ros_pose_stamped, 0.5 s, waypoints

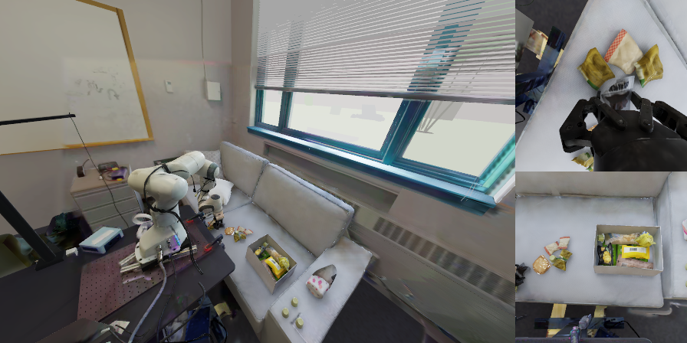R 391 245 6, 8 5 -100, 85 52 9, 67. Camera -73 -677 1075, 62 64 -45, 74 -67 6
pose: {position: {x: 0.3913, y: 0.2454, z: 0.0061}, orientation: {x: 0.488, y: 0.872, z: 0.040, w: 0.021}}
gripper: {position: 0.0670}

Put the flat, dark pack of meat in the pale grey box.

pose: {position: {x: 0.3924, y: 0.2445, z: 0.0062}, orientation: {x: 0.490, y: 0.871, z: 0.040, w: 0.022}}
gripper: {position: 0.0650}
